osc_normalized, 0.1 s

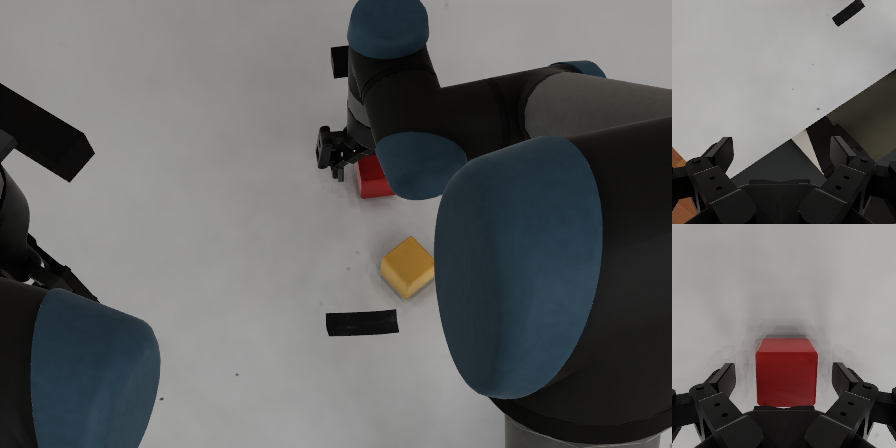R 563 -64 37, 0 0 -100, 1 -100 0, 85. L 325 255 365, 1 -1 -100, -65 -76 0, 85. Camera 70 55 962, 42 -6 -91, -14 -99 0

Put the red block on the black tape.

[0.000, 0.002, 0.001, -0.001, -0.004, 0.004, -0.06, 0.000, 0.000, 0.000, 0.000, 0.000, 0.000, -1.00]
